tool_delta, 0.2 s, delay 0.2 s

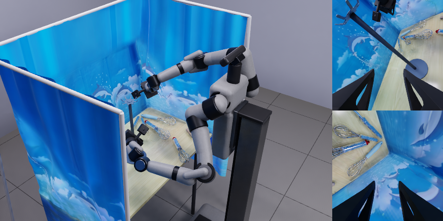R -109 1102 1794, -12 77 62, -48 -59 65, 44. L -176 1095 1380, -9 26 96, 75 66 -11, 55. Camera 1378, 0 56 83, 100 0 0

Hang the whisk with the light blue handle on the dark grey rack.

R510474551499503526499 L478524524509505480501
